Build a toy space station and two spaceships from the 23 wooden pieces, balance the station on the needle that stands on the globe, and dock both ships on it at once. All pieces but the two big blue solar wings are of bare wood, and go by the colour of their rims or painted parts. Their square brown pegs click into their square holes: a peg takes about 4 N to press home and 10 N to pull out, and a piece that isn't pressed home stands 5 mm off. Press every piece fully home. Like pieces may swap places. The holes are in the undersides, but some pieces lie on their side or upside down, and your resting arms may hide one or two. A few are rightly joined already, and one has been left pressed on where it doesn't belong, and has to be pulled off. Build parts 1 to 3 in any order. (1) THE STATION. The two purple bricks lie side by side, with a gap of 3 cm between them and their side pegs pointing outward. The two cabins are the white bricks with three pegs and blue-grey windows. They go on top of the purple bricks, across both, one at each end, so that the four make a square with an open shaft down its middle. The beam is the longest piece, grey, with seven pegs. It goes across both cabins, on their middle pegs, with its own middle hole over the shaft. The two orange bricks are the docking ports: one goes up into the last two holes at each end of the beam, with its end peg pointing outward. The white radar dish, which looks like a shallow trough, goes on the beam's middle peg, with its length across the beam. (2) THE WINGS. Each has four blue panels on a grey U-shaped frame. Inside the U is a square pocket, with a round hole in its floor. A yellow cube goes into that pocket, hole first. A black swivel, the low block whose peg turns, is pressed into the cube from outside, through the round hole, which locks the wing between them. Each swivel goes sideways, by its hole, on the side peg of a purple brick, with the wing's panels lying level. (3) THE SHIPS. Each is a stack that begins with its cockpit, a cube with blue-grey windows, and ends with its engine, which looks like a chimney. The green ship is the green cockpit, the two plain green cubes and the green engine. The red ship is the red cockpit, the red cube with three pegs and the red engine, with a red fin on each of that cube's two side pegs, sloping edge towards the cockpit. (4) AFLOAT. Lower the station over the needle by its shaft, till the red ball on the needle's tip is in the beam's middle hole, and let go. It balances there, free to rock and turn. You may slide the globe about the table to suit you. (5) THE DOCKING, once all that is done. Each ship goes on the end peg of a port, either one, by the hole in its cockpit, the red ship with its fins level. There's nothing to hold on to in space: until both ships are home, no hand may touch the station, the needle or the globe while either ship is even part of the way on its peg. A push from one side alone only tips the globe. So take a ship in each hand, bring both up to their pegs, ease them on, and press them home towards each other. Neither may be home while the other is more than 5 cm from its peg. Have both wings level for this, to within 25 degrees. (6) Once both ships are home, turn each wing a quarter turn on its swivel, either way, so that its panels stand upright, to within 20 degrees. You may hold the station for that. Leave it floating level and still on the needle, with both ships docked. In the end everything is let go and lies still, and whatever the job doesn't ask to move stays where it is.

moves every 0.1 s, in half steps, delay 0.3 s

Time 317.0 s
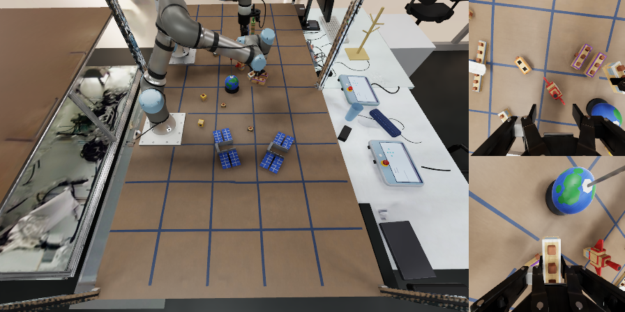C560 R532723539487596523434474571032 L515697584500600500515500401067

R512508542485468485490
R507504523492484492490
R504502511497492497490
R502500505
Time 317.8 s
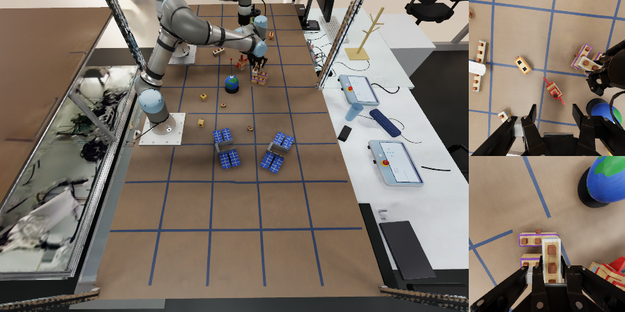C560 R537728554501600500408501538032 L515697584500600500515500401067

hold
R500506500
R500512500500504500490
R499518502
R499520502502506501490
R497522501
R497518501
R497516501
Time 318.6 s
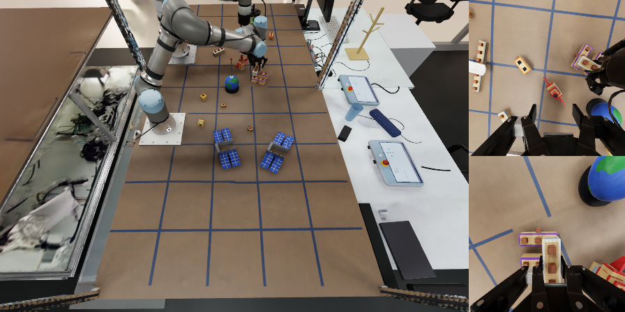C560 R538729554501600500408501539032 L515697584500600500515500401067

R498514499
R498510499
R499508497
R499506497
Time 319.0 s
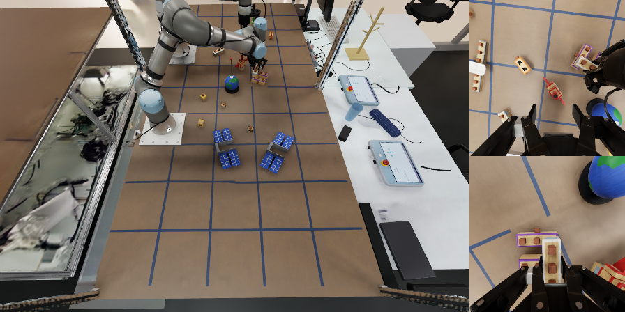C560 R538731555501600500408501540032 L515697584500600500515500401067

R499506497
R499506497
R500506500
R500504500
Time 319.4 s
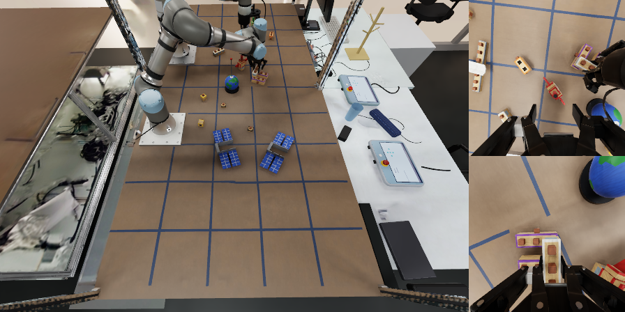C560 R538732555501600500408501540032 L515697584500600500515500401067

hold
R500504500
hold
R500504500
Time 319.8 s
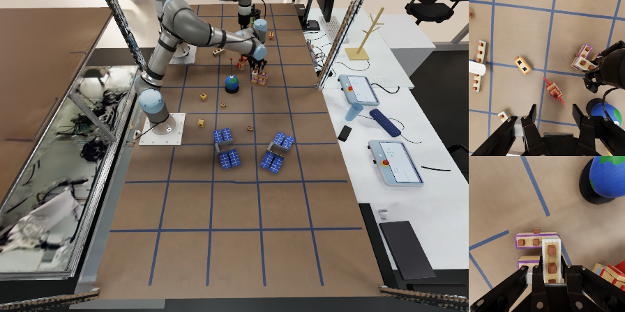C560 R538732555501600501408501540032 L515697584500600500515500401067

R500504500
R498506499
R498506499
R498508499
R500500500
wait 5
R500492500
R500484500
R500484500
R502484501
R502486501
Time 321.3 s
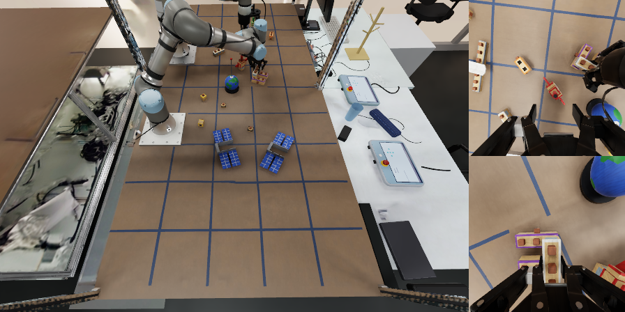C560 R538732555501600501408501540032 L515697584500600500515500401067

R502486501
R502488501
R502488501
R502490501
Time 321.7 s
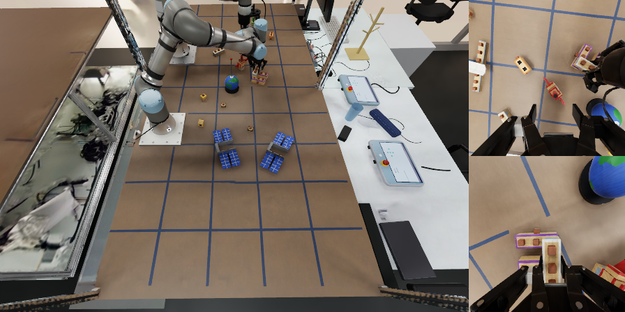C560 R537732554500600500408500540032 L515697584500600500515500401067

R502492501
R502496501
hold
hold
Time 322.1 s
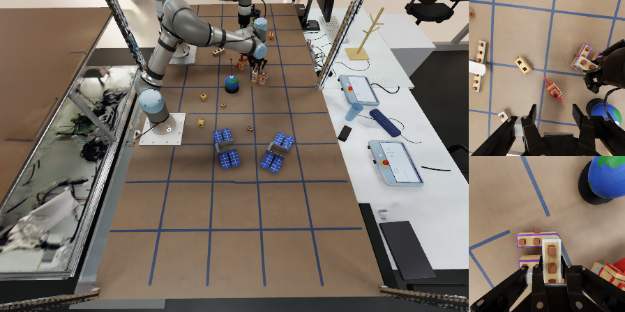C560 R538731554501600500408500540032 L515697584500600500515500401067

hold
R499492497500498500490
R498484495498494499490
R498484495
R497486497
R499492497
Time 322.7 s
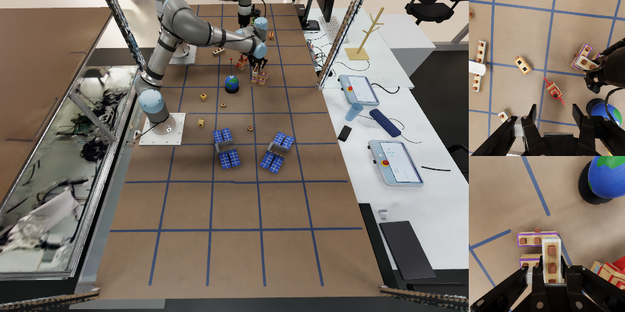C560 R538730555501600501408501540032 L515697584500600500515500401067

R498496499
hold
hold
hold
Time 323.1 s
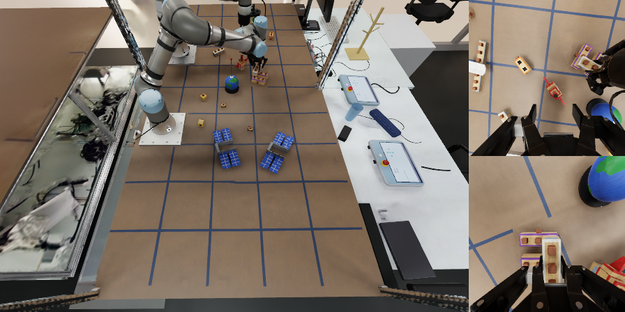C560 R538728554501600500408501538032 L515697584500600500515500401067

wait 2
R500504500
R500506500
R500508500
R500510500500502500490
R499510502
R499512502
R499514502
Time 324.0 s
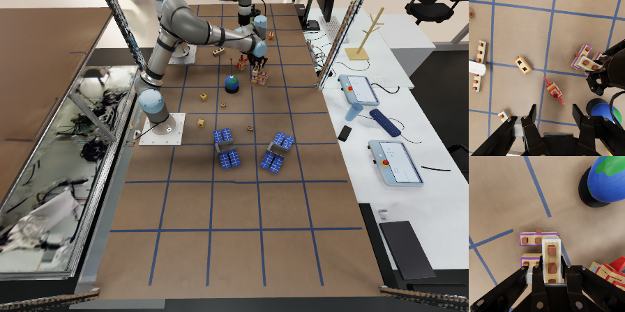C560 R538728554502600500407501538032 L515697584500600500515500401067

R499514502500502500490
R500514500
R500514500
R500512500
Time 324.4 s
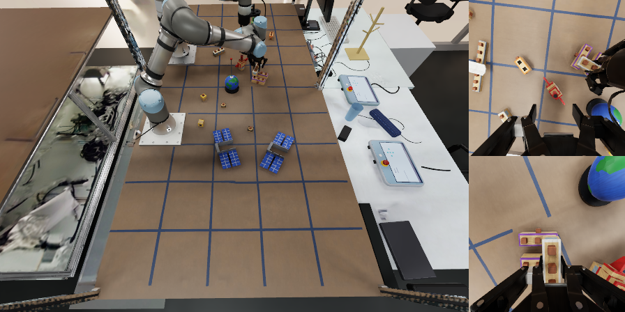C560 R538729554502600500408502539032 L515697584500600500515500401067

R500512500500502500490
R500512500
R500514500
R499512502
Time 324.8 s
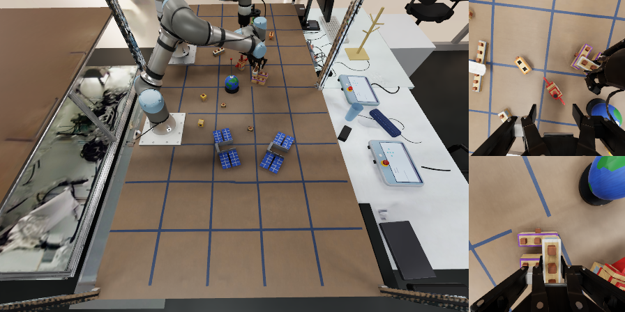C560 R538730554502600500408502539032 L515697584500600500515500401067

R497512501
R498512499
R498512499
R500510500
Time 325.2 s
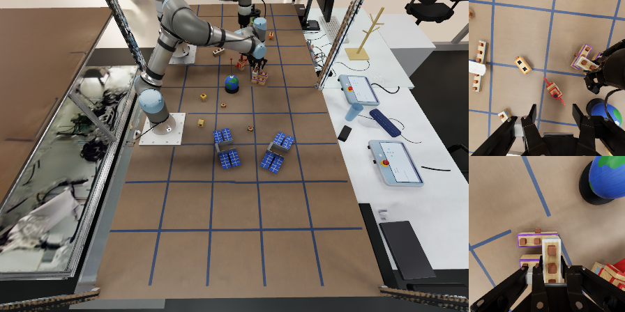C560 R538730554502600500408502540032 L515697584500600500515500401067

R500510500
R500508500
R500508500
R500508500
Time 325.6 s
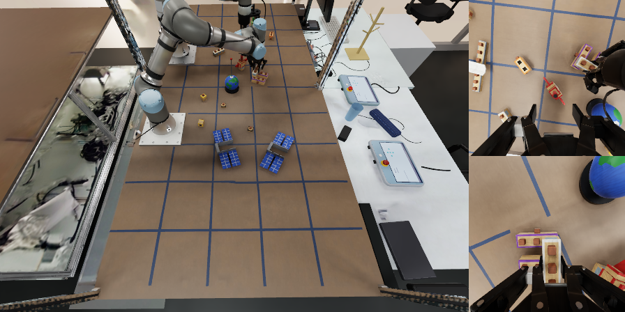C560 R537731554502600500408502540032 L515697584500600500515500401067

R500508500
R500508500
R500506500
R500504500
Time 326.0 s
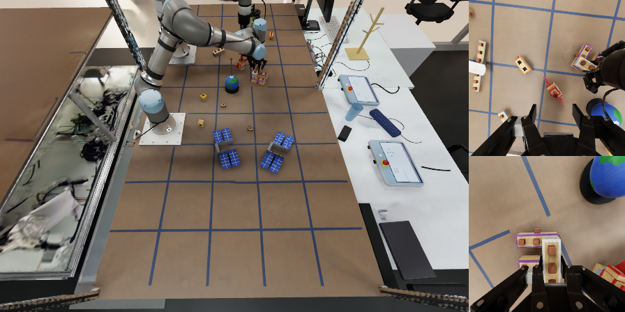C560 R538732554502600500408502540032 L515697584500600500515500401067

R500500500
hold
R500498500
R498496499
R498496499
R498488499
R498480499
R500480500
R500480500
R502482501
R502486501
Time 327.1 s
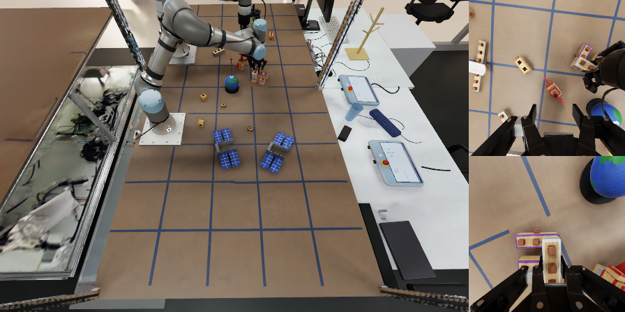C560 R537732554501600500408501540032 L515697584500600500515500401067

R502488501
R502490501
R502490501
R502492501
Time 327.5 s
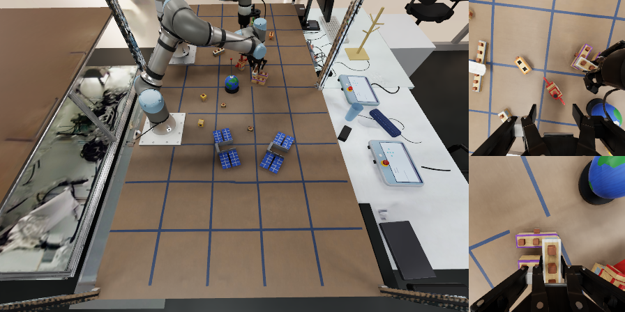C560 R537731554501600500408501540032 L515697584500600500515500401067

R502496501
hold
hold
hold
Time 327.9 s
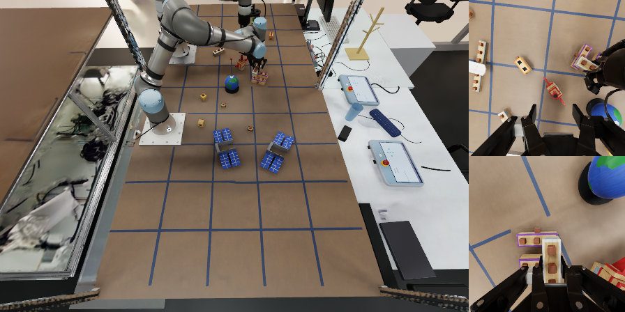C560 R538730555502600500408502540032 L515697584500600500515500401067

hold
R498504499
R499506497
R497508497
R497510497
R497510497
R497510497
R498510495
R498510495501502503490
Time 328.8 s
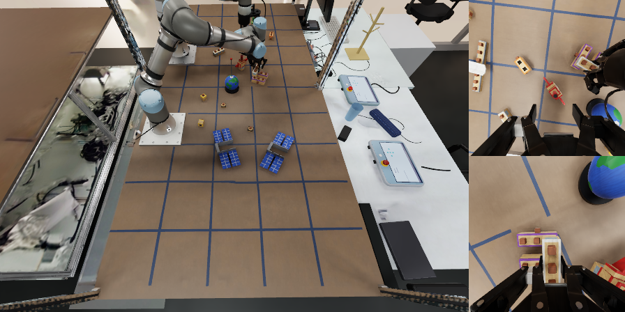C560 R537730555502600500408502540032 L515697584500600500515500401067

R500512496
R499512497
R499510497
R499510497
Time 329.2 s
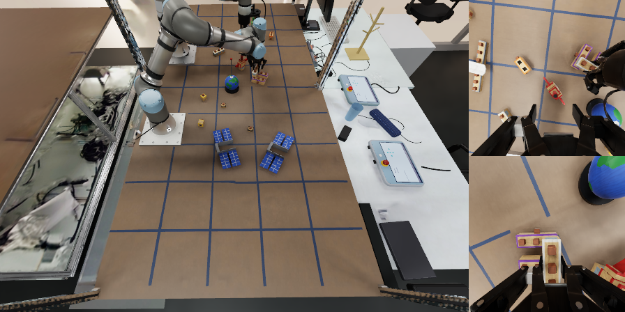C560 R537731554502600500408502540032 L515697584500600500515500401067

R499510497
R498510499
R498510499
R498510499
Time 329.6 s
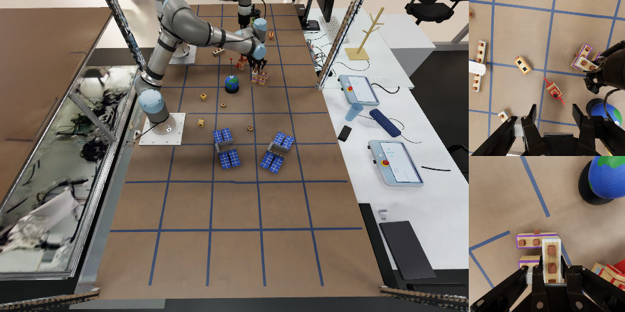C560 R537731554501600501409501541032 L515697584500600500515500401067

R500508500
R500508500
R500506500
R500506500
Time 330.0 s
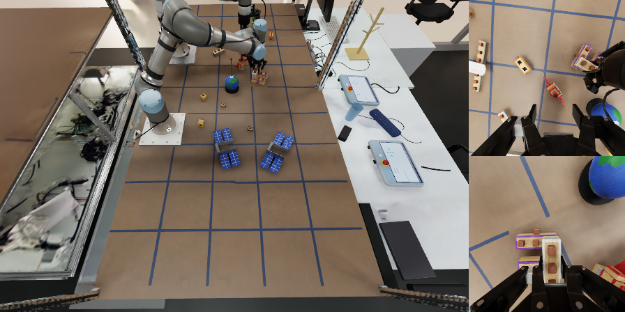C560 R537732554501600500409501541032 L515697584500600500515500401067

R500506500
R500506500
R501506498
R499506497
R499504497
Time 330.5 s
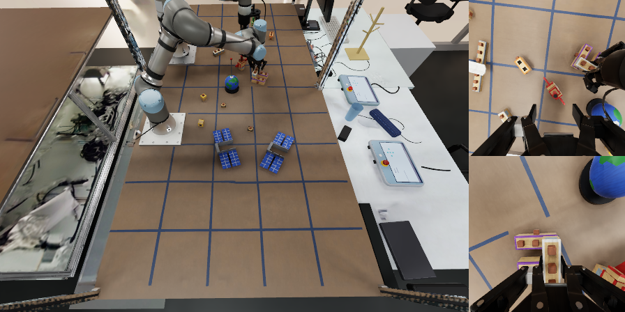C560 R537733554501600500409501541032 L515697584500600500515500401067

hold
hold
hold
hold
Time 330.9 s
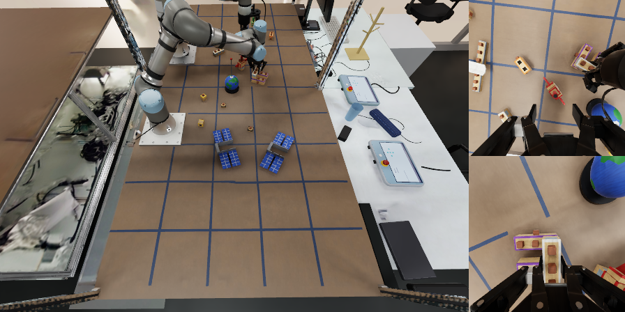C560 R537733554501600501409501541032 L515697584500600500515500401067

R500502500
R500504500
R502504501
R502506501
R500508500
R500508500
R500508500
R500508500
R498506499
R498506499
R498506499
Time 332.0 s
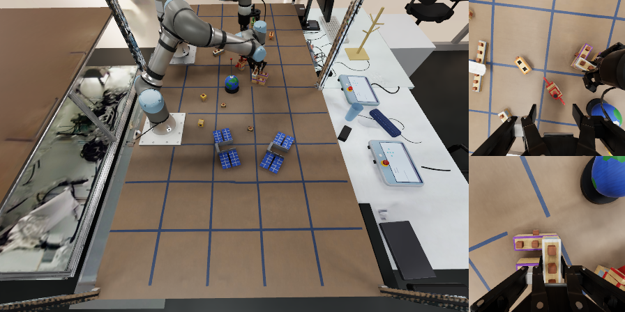C560 R537734554501600501409501541032 L515697584500600500515500401067

R498506499
R498506499
R498506499
R498506499
R498506499
R498506499
R498506499
R500504500
R500504500
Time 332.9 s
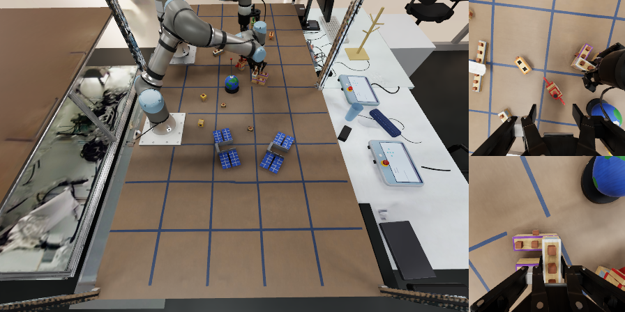C560 R537735554501600501409501541032 L515697584500600500515500401067

R500506500
R500506500
R500506500
R500506500
R500500500
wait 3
R500500500500500500524
R500500500500500500524
R500500500500500500524
R500500500500500500524
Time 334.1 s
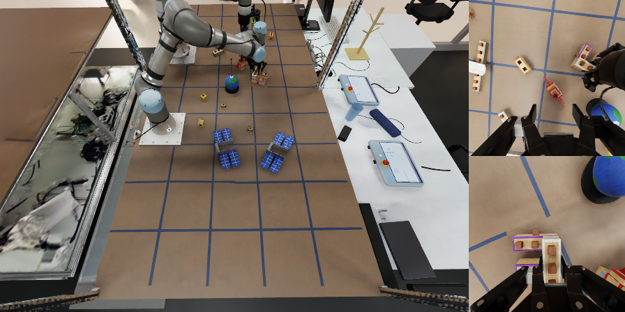C560 R537735554501600501409501541032 L515697584500600500515500401067

R500500500500500500523
R500500500500500500508
hold
hold
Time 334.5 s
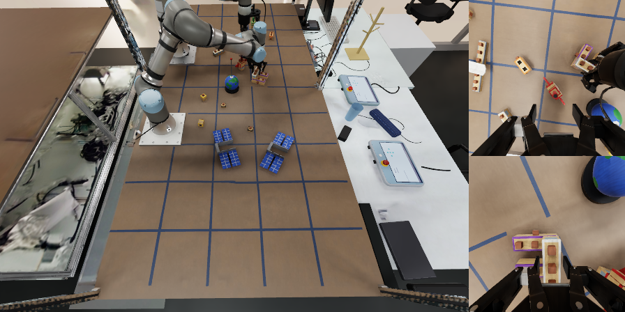C560 R537735554501600501409501541051 L515697584500600500515500401067

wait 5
R500454500
R500410500
R500410500
R500422500
R500450500
R500472500
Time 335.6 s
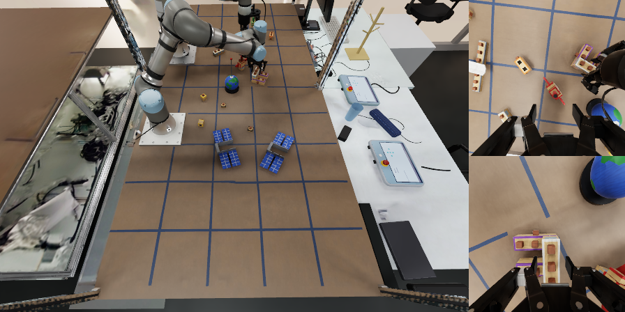C560 R537732554501600500409500541055 L515697584500600500515500401067

R500484500
R500488500
R500492500
R502494501
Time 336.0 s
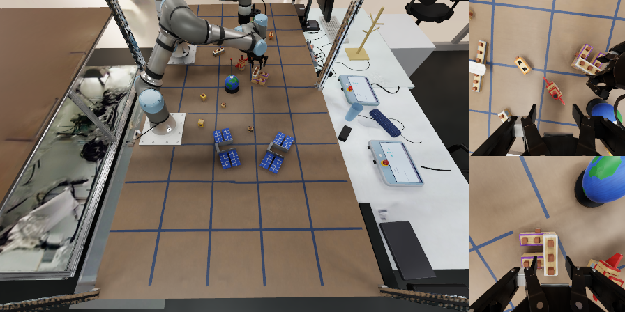C560 R537725554501600500409500541055 L515697584500600500515500401067

R501498503
hold
hold
hold
